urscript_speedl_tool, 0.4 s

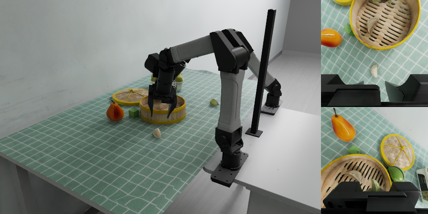R 20 520 1301, -56 80 21, 2 -24 97, 22. L -1 499 1045, -14 95 29, 99 13 3, 62. Camera 594, 0 41 91, 100 0 0

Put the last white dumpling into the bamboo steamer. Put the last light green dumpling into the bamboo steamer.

speedl(in_tool([-0.014, -0.007, 0.020, -0.03, -0.05, 0.00]), a=5) # right
rq_move(255) # right
speedl(in_tool([-0.020, 0.001, 0.032, -0.06, -0.08, -0.07]), a=5) # left
rq_move(43) # left
